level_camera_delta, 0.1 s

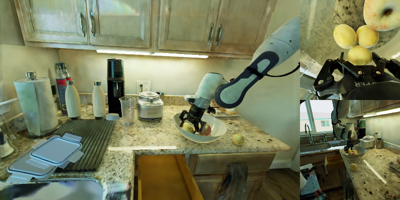R 229 384 608, -28 96 -2, 60 15 -79, 82. Camera 439, 2 32 95, 100 -5 0

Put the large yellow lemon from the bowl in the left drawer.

R500500500500500500497
